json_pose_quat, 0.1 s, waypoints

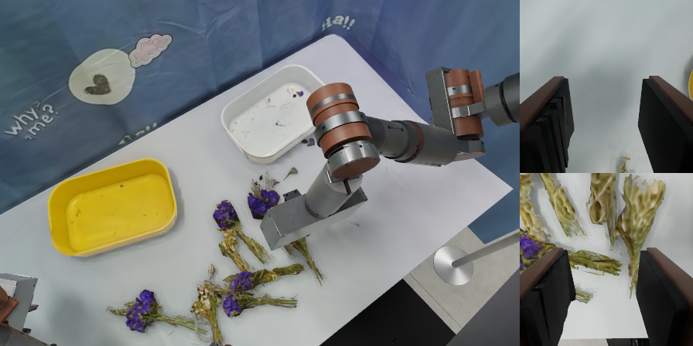R 278 22 125, 8 11 -99, -25 -96 -13, 31. L 457 458 113, 28 2 -96, 63 -76 16, 31. Camera 176 190 809, 31 -26 -92, -64 -77 0
{"right": {"position": [0.278, 0.022, 0.125], "rotation": [0.062, -0.989, 0.127, -0.032], "gripper": 0.031}, "left": {"position": [0.457, 0.458, 0.113], "rotation": [0.038, 0.928, 0.345, 0.135], "gripper": 0.031}}

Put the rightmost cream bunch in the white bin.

{"right": {"position": [0.215, 0.013, 0.073], "rotation": [0.009, -0.993, 0.114, -0.001]}, "left": {"position": [0.456, 0.458, 0.112], "rotation": [0.038, 0.928, 0.345, 0.134], "gripper": 0.030}}
